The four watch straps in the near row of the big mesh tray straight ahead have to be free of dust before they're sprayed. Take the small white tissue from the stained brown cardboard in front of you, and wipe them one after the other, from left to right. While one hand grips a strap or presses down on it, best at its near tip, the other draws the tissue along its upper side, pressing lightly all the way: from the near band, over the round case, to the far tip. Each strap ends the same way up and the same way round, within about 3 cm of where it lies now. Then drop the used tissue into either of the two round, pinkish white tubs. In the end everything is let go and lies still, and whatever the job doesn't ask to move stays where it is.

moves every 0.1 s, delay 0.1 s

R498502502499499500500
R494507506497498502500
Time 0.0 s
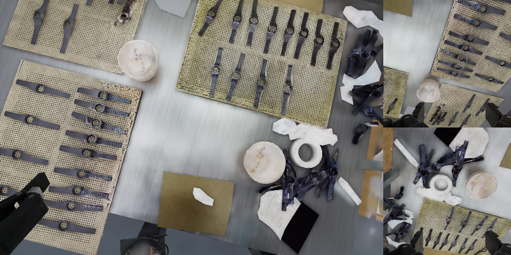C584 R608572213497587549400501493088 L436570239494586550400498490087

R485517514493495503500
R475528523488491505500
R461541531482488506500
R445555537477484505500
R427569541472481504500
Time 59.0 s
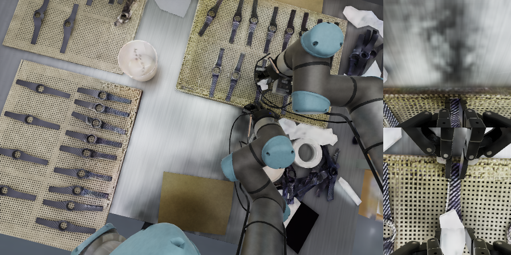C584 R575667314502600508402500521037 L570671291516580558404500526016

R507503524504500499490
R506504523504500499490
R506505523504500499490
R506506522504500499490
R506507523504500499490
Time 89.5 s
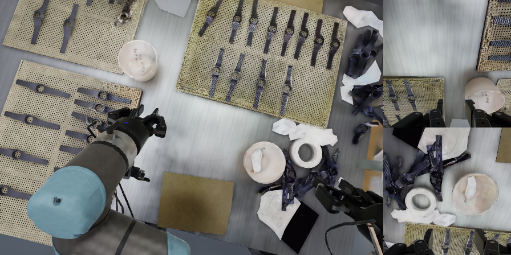C584 R588610228504593537401500511062 L475621275514583554403500525036

R503493495
R501497498
R501498499
hold
hold
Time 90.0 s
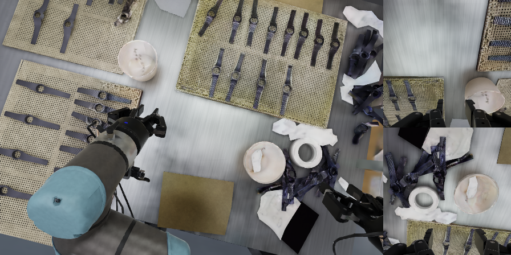C584 R590607226504592539401500510062 L475621275514583554403500525036

hold
hold
hold
hold
hold
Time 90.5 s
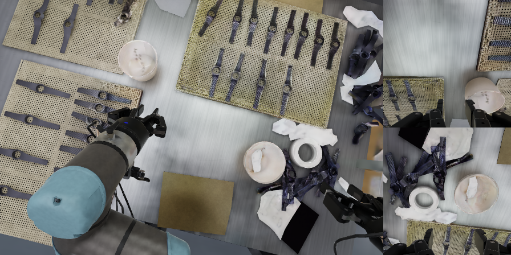C584 R590607226504592539400500510062 L475621275514583554403500525036

hold
hold
hold
hold
hold
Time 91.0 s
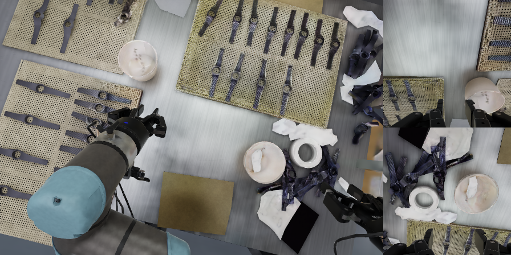C584 R590607226504592539401500510062 L475621275514583554403500525036

hold
hold
hold
hold
hold
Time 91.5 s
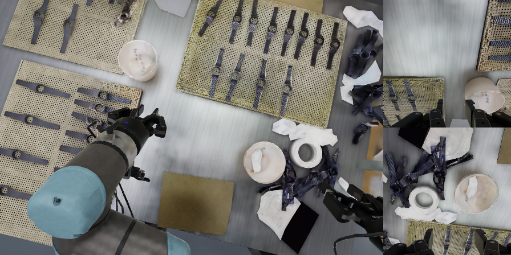C584 R590607226504592539401500510062 L475621275514583554403500525036

done
